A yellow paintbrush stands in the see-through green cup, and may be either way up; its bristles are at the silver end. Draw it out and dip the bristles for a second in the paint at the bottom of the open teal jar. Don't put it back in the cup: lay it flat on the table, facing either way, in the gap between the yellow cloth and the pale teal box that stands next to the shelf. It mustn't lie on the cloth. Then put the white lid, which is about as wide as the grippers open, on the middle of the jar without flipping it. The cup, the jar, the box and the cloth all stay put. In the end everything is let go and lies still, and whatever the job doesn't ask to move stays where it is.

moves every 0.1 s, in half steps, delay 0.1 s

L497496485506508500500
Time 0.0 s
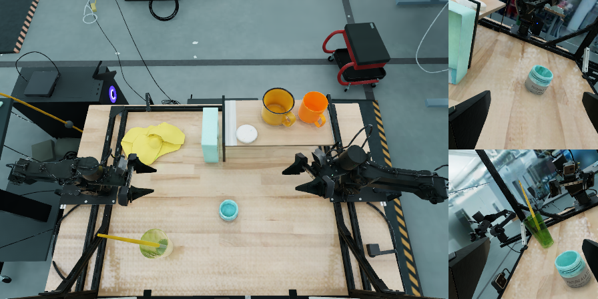C565 R549692314405493471472556578080 L440707317598521499506465407080

L495490472510516501500
L489482451518530500493
L484478439524538500493
L473470424527546497492
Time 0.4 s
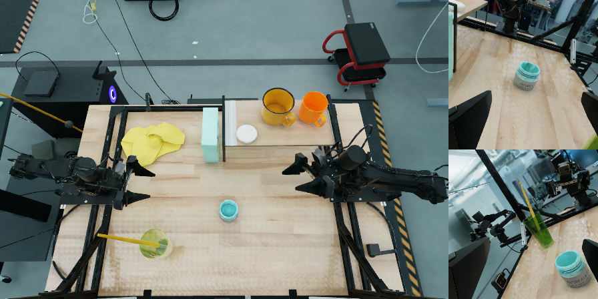C565 R549692314405493471472556578080 L438703308596521483488475404074

L467466422529548494500
L462464422529550491494
L459462425529550488500
L455460429527550481494
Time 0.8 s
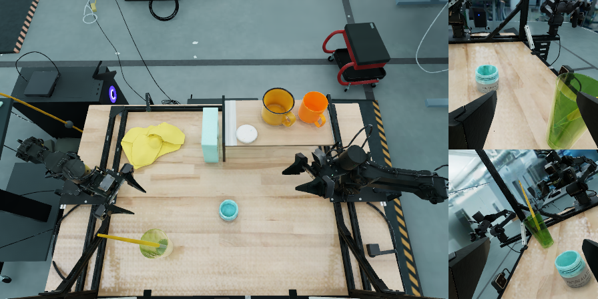C565 R549692314405493471472556578080 L431696294587522455455495411068

L454456431525550477500
L457460439522542477494
L458462445521540476500
L469472460516530479494
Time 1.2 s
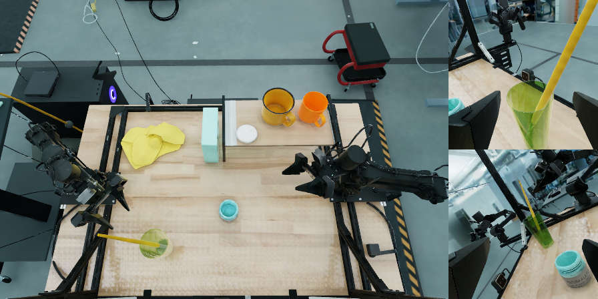C565 R549692314405493471472556578080 L423688283574518435432514428062

L477480472509522484495
L489494485505510491500
L495500496
L500500500
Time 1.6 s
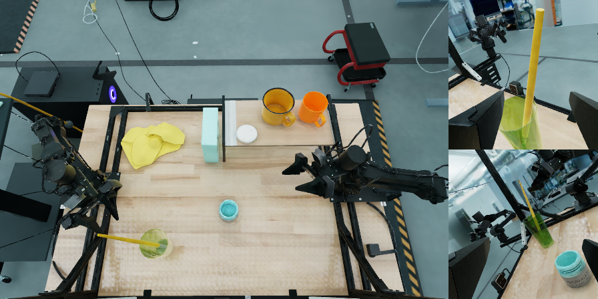C565 R549692314405493471472556578080 L419685278566515427426525438057

hold
hold
hold
hold
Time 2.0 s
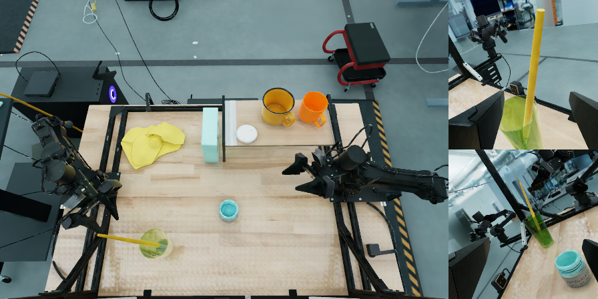C565 R549692314405493471472556578080 L419685278566515427426525438057

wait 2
L505502494500500500495
L509502487500502500495
L519502482498500499492
L522502477498500496494
